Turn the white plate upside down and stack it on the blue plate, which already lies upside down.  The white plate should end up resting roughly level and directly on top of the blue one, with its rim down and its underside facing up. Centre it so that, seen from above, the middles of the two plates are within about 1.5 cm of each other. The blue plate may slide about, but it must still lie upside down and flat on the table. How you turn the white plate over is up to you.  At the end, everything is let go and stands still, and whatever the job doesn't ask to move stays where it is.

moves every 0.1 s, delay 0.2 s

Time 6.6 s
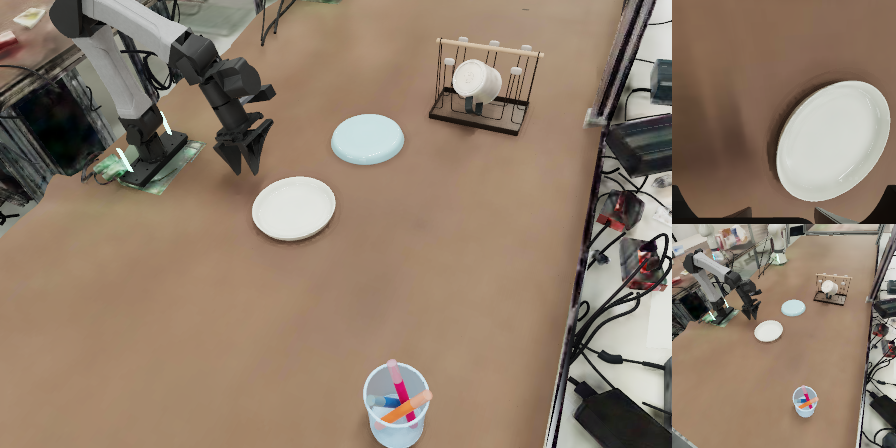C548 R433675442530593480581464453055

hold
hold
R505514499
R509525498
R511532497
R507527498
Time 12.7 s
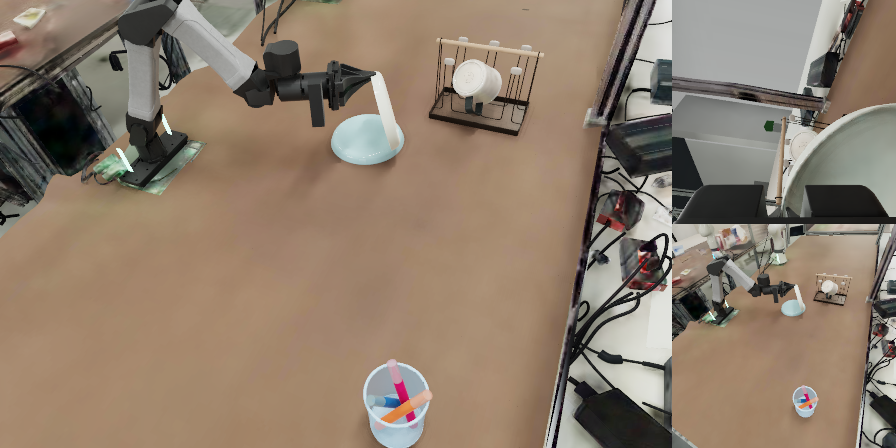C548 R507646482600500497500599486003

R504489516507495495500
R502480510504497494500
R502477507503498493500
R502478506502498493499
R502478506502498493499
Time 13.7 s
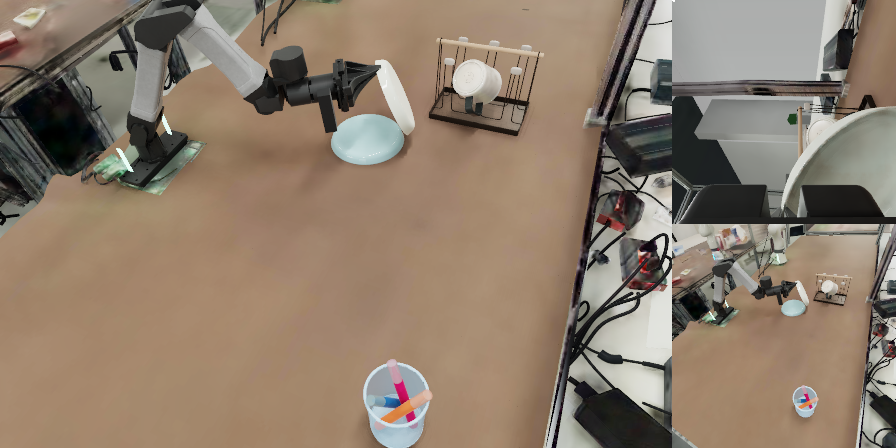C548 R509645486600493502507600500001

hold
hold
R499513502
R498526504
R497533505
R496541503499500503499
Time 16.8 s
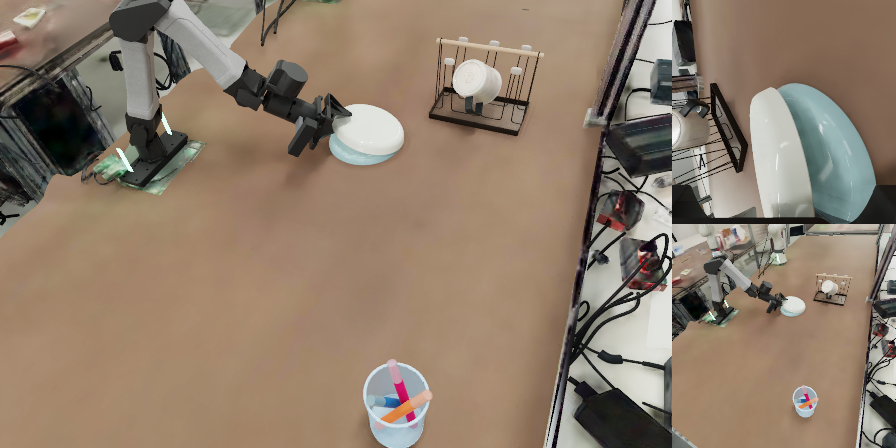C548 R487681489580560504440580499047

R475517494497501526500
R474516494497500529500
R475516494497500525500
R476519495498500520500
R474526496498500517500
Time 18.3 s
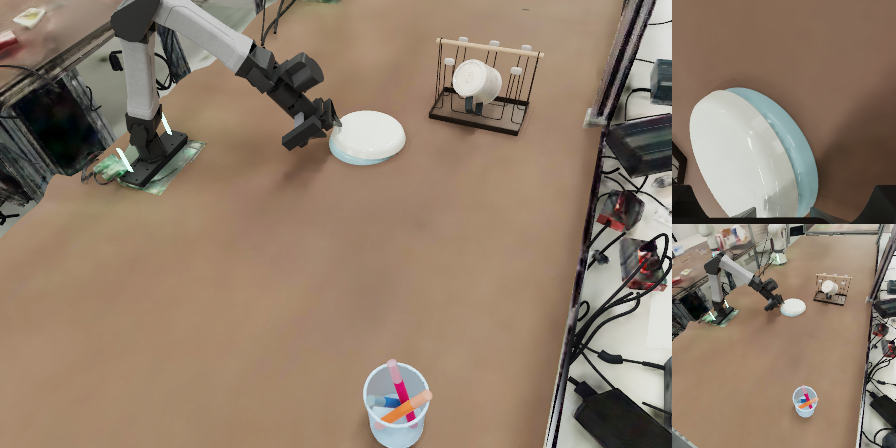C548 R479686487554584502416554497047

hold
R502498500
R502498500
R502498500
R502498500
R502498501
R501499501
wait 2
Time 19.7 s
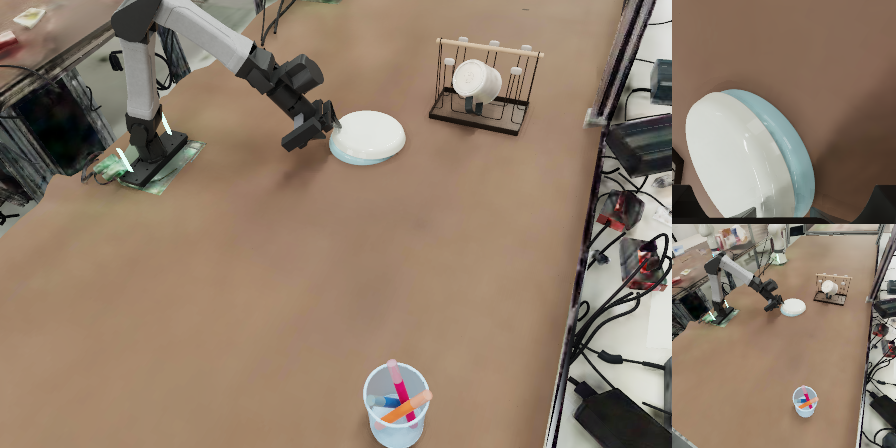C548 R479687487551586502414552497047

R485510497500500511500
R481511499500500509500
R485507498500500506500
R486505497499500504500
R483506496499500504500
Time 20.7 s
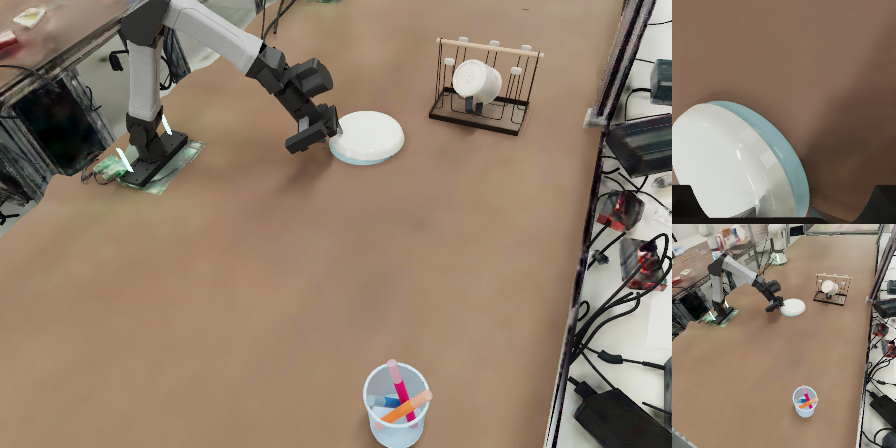C548 R479688485544590502410544498047

R487503498499500505500
R487503498499500505500
R488503498499500505500
R490502498499500504500
R494501499
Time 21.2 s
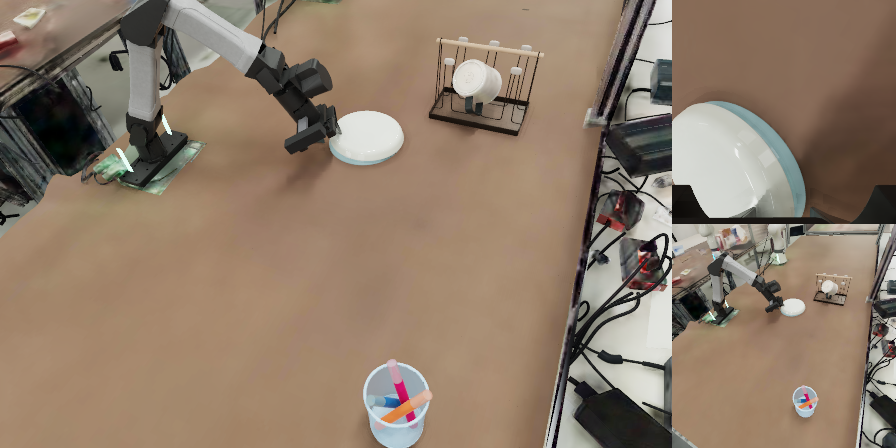C548 R478689484542591502409542498047

R496500499
hold
hold
hold
hold
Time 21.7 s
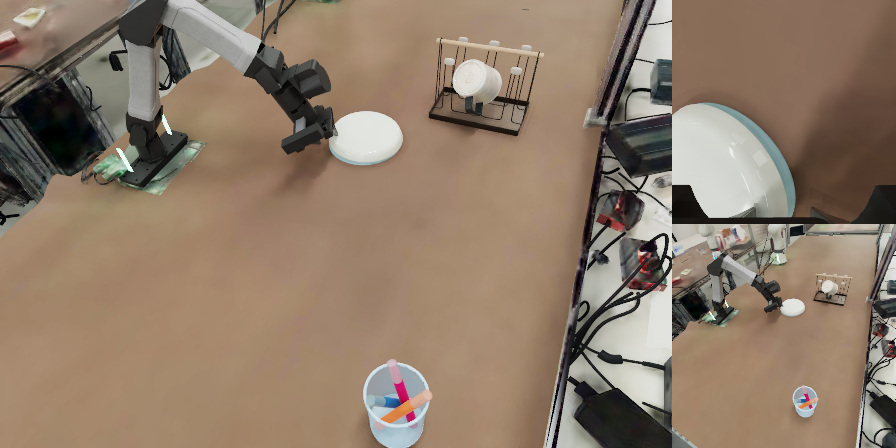C548 R476689484540592502408540497047

R501488501
R501475500
R497454500500500499516
R500434501501500496516
R502422500501500492520
R502422500501500491509
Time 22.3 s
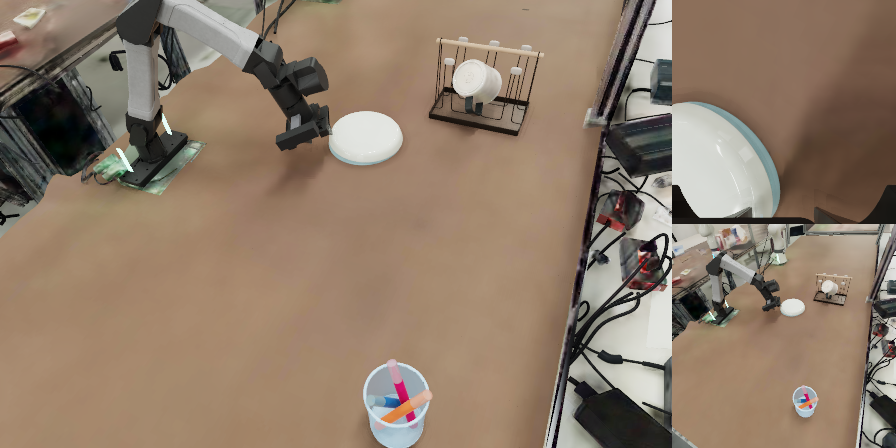C548 R471686484533594501406533497060

R503447501501499493507
R504471502501499496500
R507488503502499497500
R510492503502499496500
R515490502501500493500
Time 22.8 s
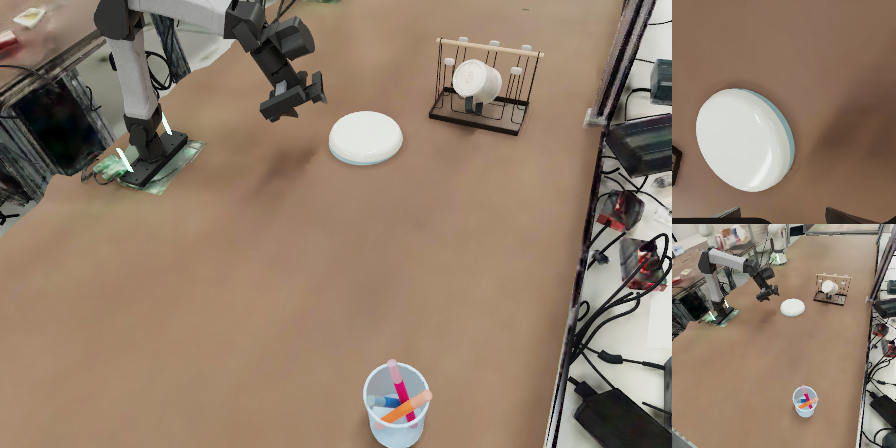C548 R468666483535594501406535497074

R517489502501500492500
R517489502501500492500
R516490502501500493500
R513492501501500494500
R508495502501500497500
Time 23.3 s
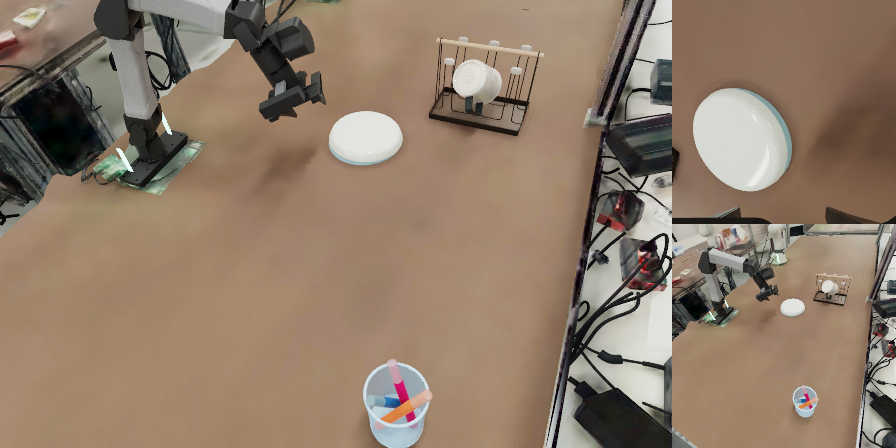C548 R468666483536593500407536497074

R502500502
R499501502
R498502502
R498503502
R498503501
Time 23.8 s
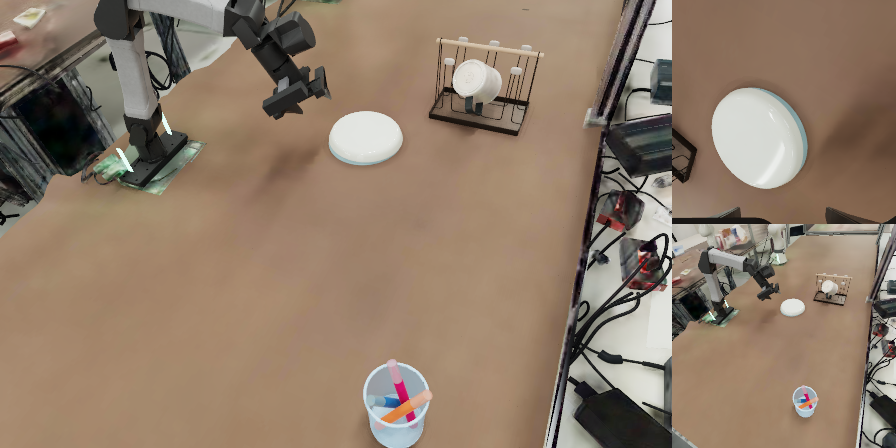C548 R471664483541591501409541497074

R498503500
R498503500
R498503500
R498503500
R498503500
R498502500
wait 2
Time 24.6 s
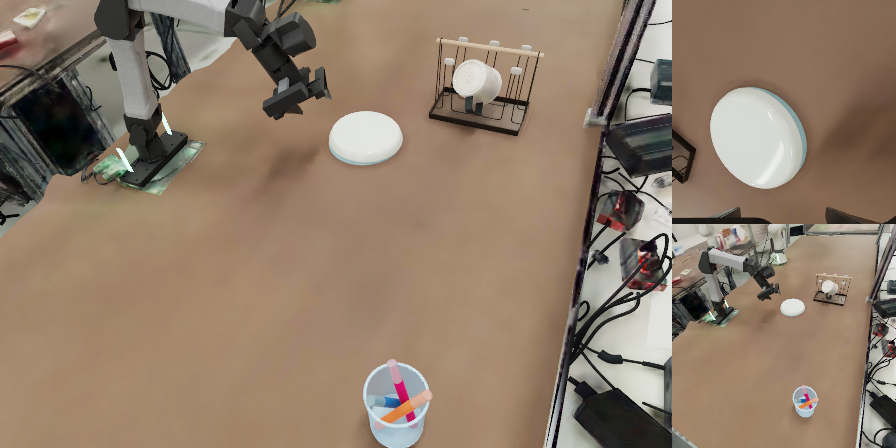C548 R471664483540592501408540498074

hold
hold
hold
hold
hold
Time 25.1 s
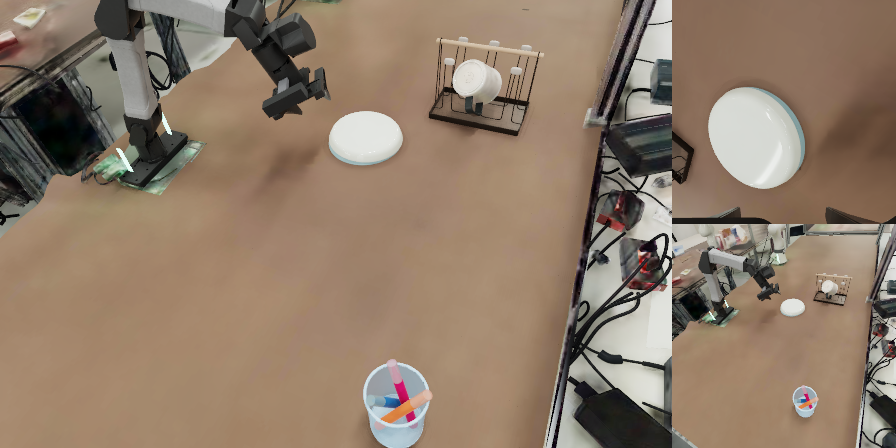C548 R471664483540592501408540498074

hold
hold
hold
hold
hold
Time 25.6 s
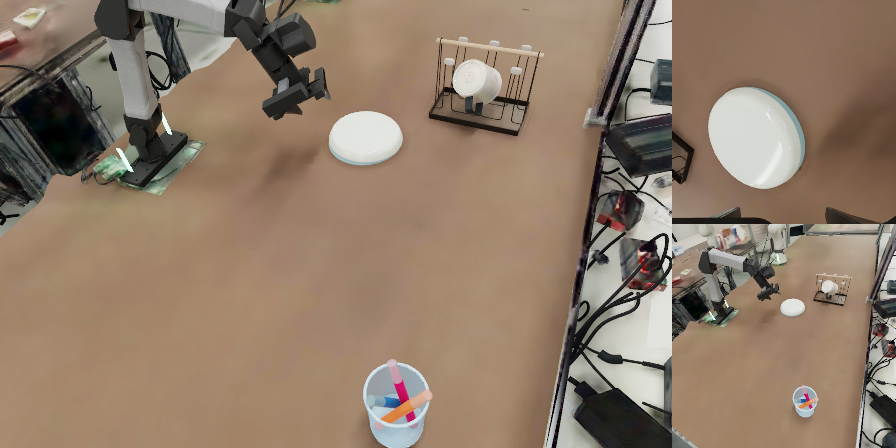C548 R471664483540592501408540498074

hold
hold
hold
hold
hold
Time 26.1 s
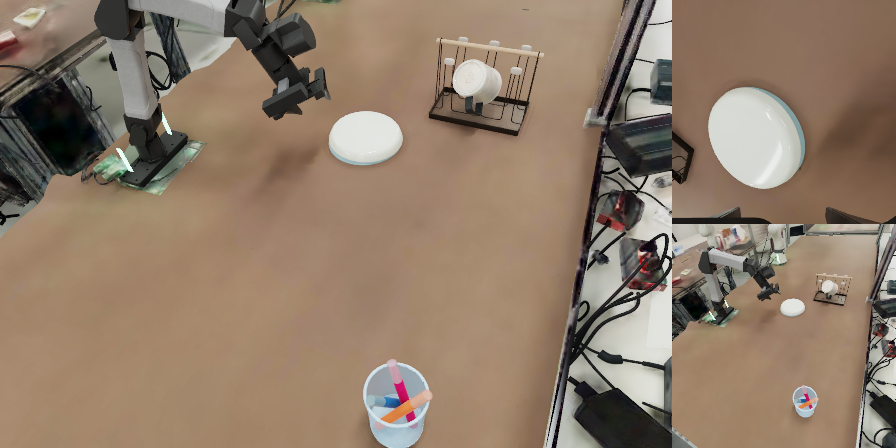C548 R471664483540592501408540498074

done
